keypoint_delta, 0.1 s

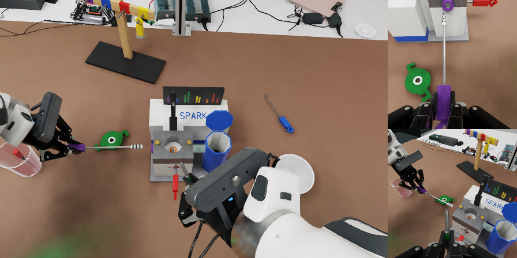R 28 509 172, -44 67 60, 80 0 60, 10. L -283 723 335, 60 80 2, 2 1 -100, 21. Camera 848, 6 87 49, 100 -7 0

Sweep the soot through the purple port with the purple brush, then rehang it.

R500500500508500506492500494 L501501502499499519499500478
